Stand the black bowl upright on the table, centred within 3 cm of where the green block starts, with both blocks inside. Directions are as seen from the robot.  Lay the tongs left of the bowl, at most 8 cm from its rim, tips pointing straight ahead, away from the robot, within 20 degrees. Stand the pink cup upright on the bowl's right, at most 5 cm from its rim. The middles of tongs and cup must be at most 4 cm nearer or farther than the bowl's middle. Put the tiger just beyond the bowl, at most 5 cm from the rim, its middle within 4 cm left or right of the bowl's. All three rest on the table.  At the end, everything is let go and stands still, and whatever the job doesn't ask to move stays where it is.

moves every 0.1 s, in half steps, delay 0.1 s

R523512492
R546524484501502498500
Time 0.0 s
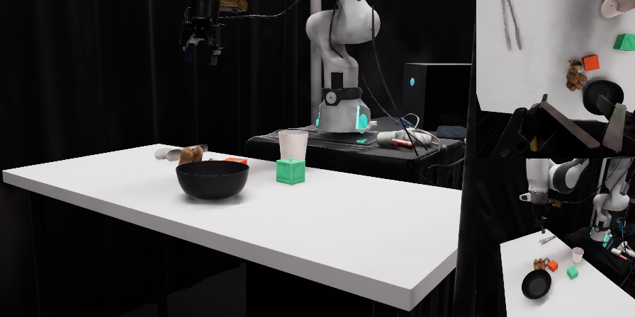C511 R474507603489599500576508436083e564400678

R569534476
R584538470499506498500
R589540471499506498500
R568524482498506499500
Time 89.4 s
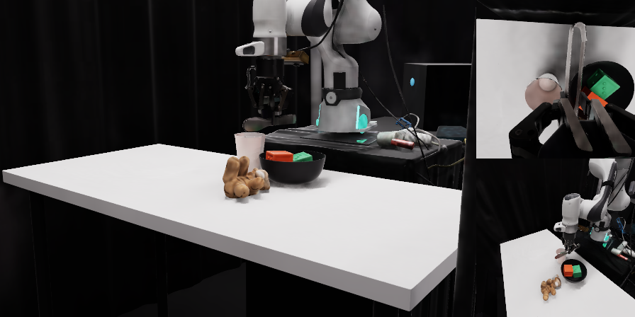C511 R521544605500600501577500436027e568399675

R551498444
R554502441
R557506439
R563506431500502500490
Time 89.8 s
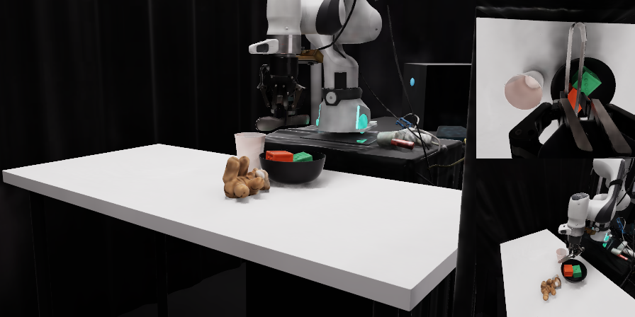C511 R529544596500600500577500436027e569400673

R554506443
R557506439
R557506437
R563504431
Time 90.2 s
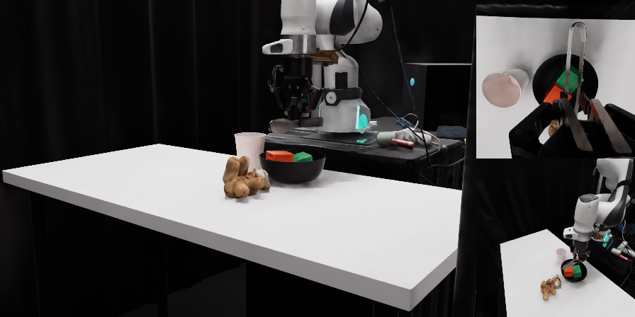C511 R537544587499600499576500435027e570401669

R553504445502500499490
R556510443
R557514439505502497490
R563518431
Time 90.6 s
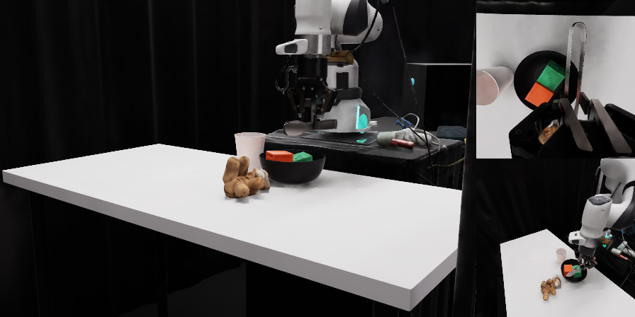C511 R545545579499600498575500434027e569403664

R552516440
R552530442
R549542443
R552554440502502499490
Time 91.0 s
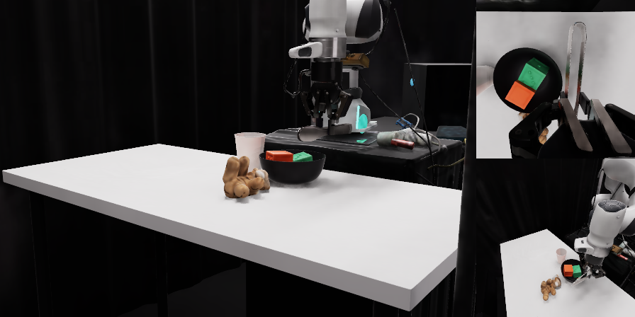C511 R552548570500600499575500434027e569406657

R545548451
R539562457
R531574463
R526584466
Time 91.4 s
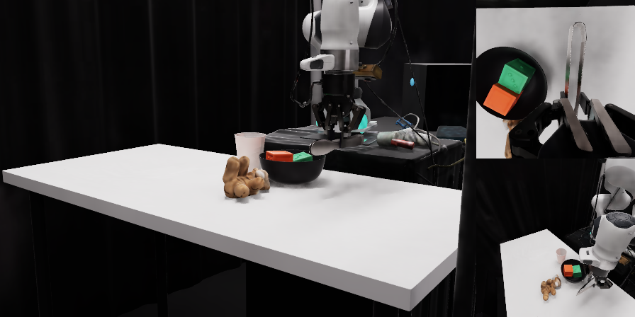C511 R558555564500600501574500433027e567411649

R520572473
R512570479
R506560485
R503552488
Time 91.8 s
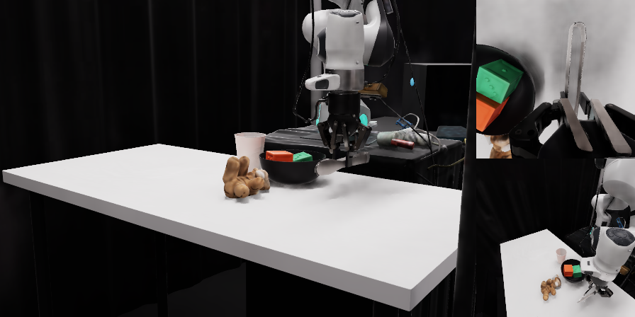C511 R560566562501600501574500433027e566417642

R503546490
R505538491499500504490
R505530491
R505526495
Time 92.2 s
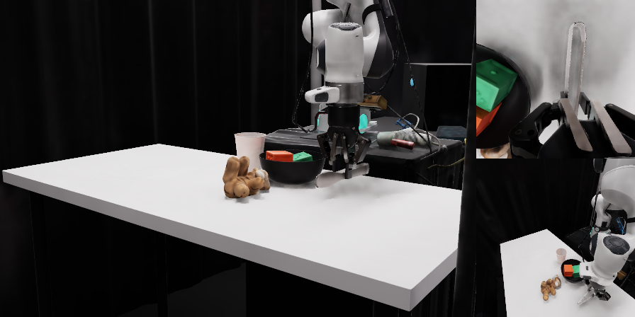C511 R560572562501600501574500432027e565420638

R505522497
R504520501
R503520503
R504518501
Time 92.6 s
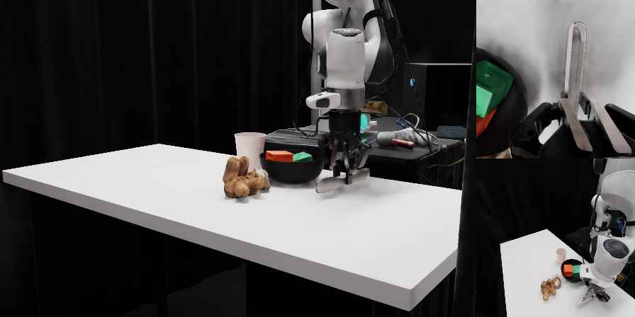C511 R560575562500600501574500432027e565422637

R504514501
R504508499
R502504499
R503502497
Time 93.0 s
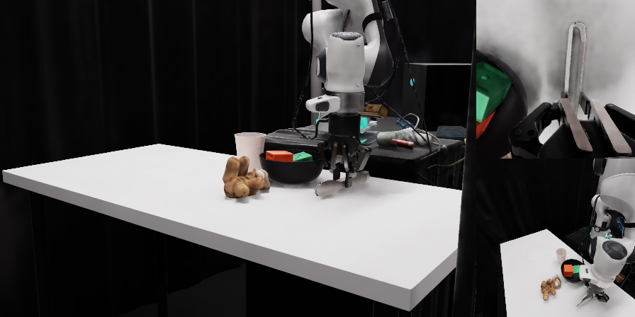C511 R560576563501600501574500432027e565423636

R503502497
R504502499
R504502501
hold
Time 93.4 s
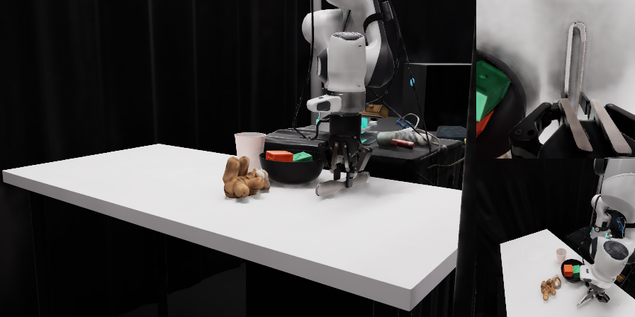C511 R561577562500600500574501433027e566423636

hold
R499500504
hold
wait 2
R499500502501500498528
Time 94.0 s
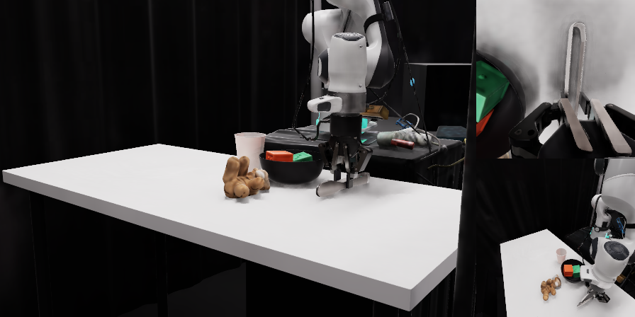C511 R561577562499600500574501433027e566423635

R499500502501500498528
R499498502501500498528
R499498502501500498520
R499498502501500498508
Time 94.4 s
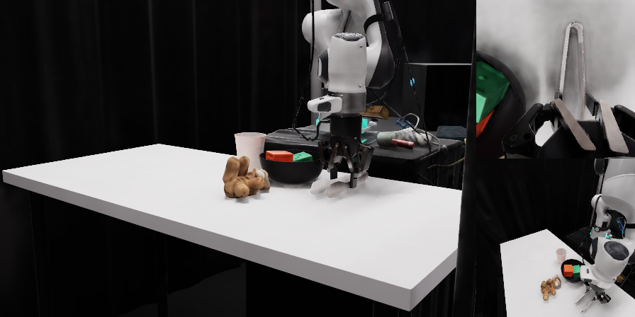C511 R561577562499600500574501433055e566423635

hold
hold
hold
R504498501
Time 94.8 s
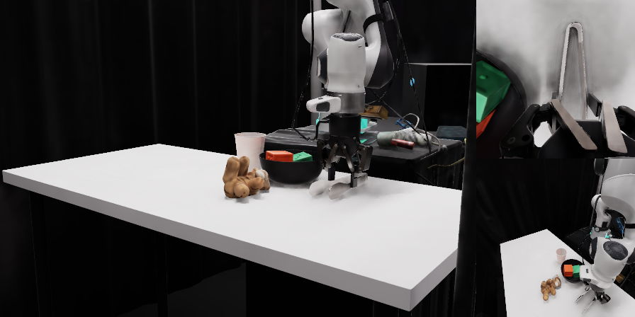C511 R560577562500600500574501432055e566423635

R504498501
hold
hold
R502476501
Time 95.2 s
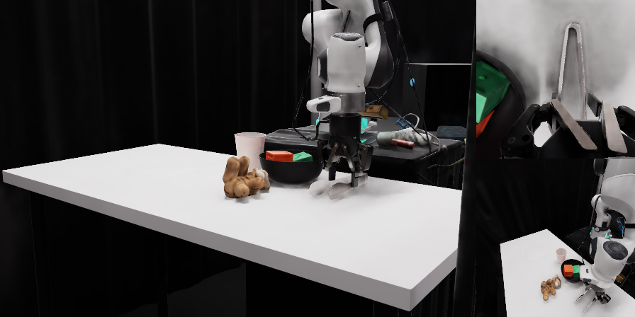C511 R561577562500600500574500433055e566423636

R501452502
R501412502500500500505
R501378504500502500505
R500354508500502500513
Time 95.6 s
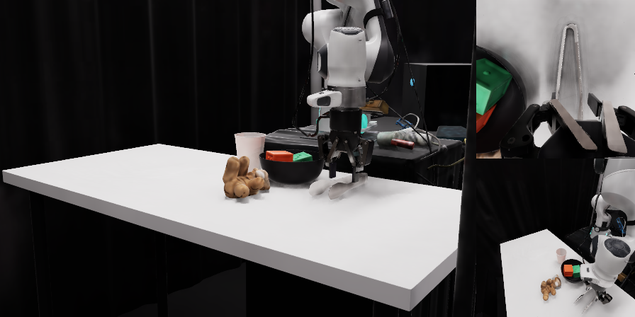C511 R561570561500600500574500433060e566419640

R500344515502502501509
R501346517502500501517
R503352518502500501509
R504376514501502498514
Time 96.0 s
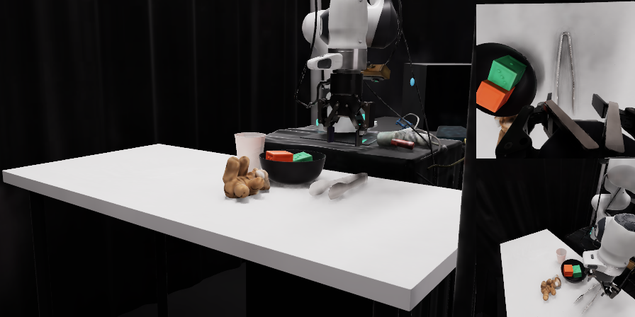C511 R560550560500600500574500433073e569410650

R505398512501502498505
R504438509501502498505
R504470509
R504492507
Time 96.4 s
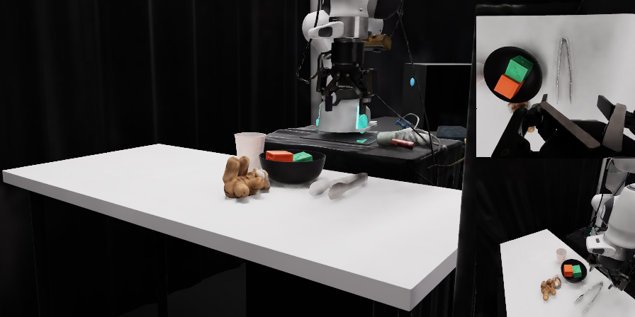C511 R560535561499600499574500433083e572404659

R505500505
hold
R502496499
R503496497
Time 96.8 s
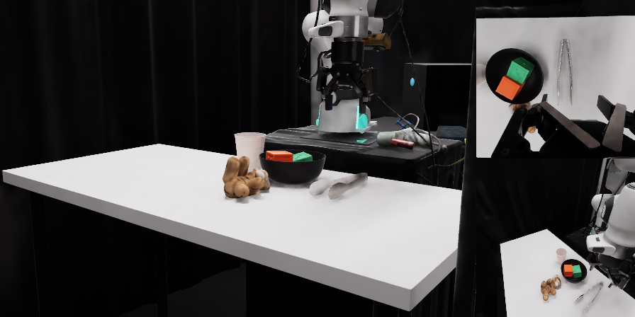C511 R561535562500600500574500433083e573404660

R501496498
R501496498
R499496498
R499496498
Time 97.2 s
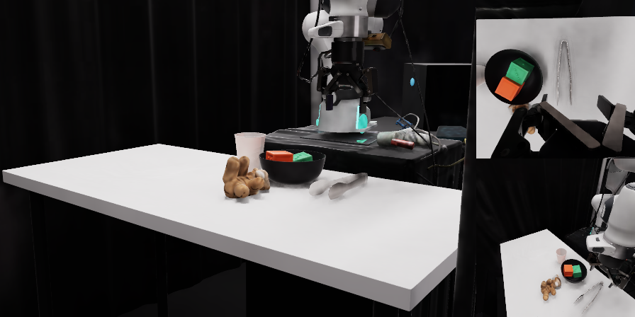C511 R561535562500600500574500432083e573404660

R499496498
R499496498
hold
hold
hold
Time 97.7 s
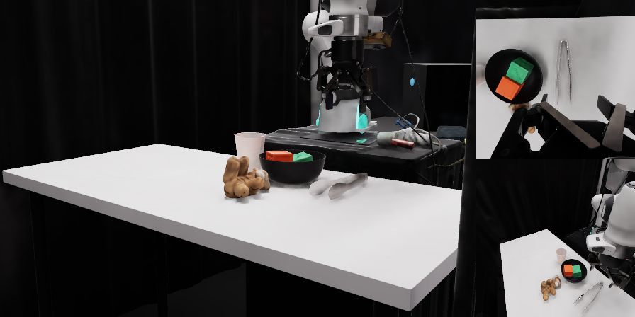C511 R561534562500600500574500432083e573404660

hold
hold
hold
hold
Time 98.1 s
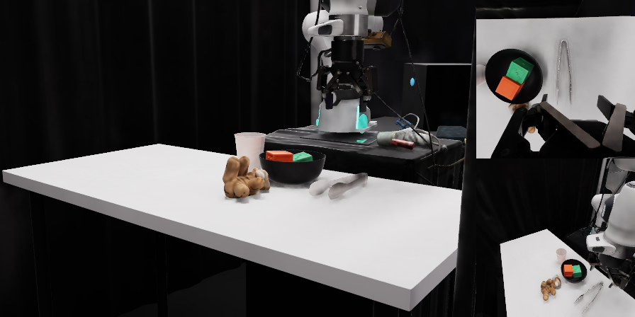C511 R561534562500600500574500432083e573404660

hold
hold
hold
hold
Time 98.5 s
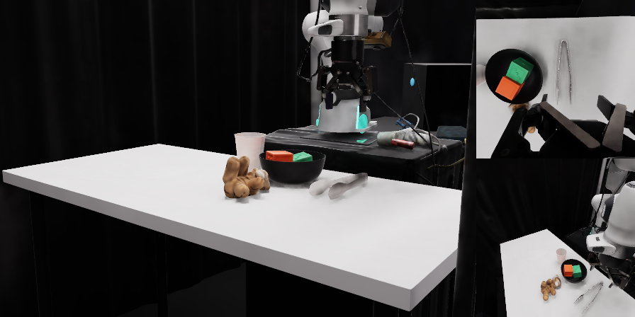C511 R561534562500600500574500432083e573404660

hold
hold
hold
hold
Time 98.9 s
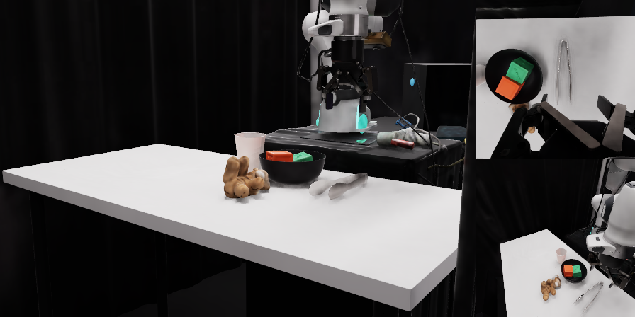C511 R561534562500600500574500432083e573404660

done
